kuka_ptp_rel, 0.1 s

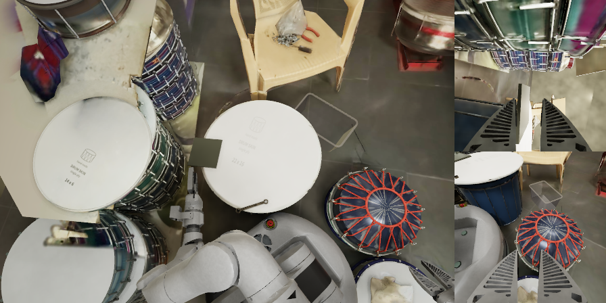R joints 40 -68 -133 -96 48 2 32, 460 -180 113, 14 60 -79, 98 -21 1, 41. L joints 109 7 -7 -78 -153 -9 -62, -11 610 42, 50 84 -20, 5 20 98, 50. Base. Camera 22 225 1204, 12 31 -94, 82 -57 -8

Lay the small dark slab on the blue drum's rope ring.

R: GRIP(42.9)
L: PTP_REL {A1 -0.50, A2 0.07, A3 -0.12, A4 0.79, A5 0.00, A6 0.07, A7 0.05}
L: GRIP(43.2)
